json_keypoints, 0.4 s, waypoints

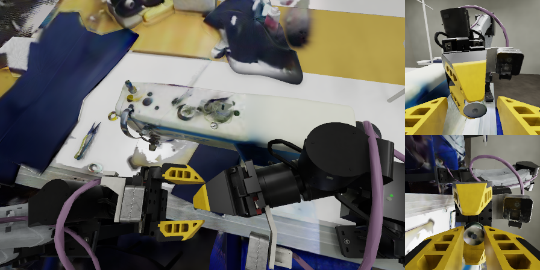R 76 15 255, -19 96 -23, 1 23 97, 20. L 78 25 250, -2 -98 20, -100 1 0, 54. Camera 56 4 563, 39 4 -92, 0 -100 -4
{"right": {"points": [99.1, -99.3, 281.6, 76.3, 10.7, 234.9, 76.6, 20.1, 274.3]}, "left": {"points": [80.0, 143.0, 226.3, 41.0, 25.9, 250.0, 115.3, 24.8, 250.2]}}

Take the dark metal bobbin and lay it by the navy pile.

{"right": {"points": [99.3, -100.8, 282.1, 76.9, 10.0, 238.5, 77.3, 17.9, 271.4]}, "left": {"points": [76.4, 147.2, 227.2, 57.3, 29.7, 250.4, 91.9, 29.2, 250.5]}}
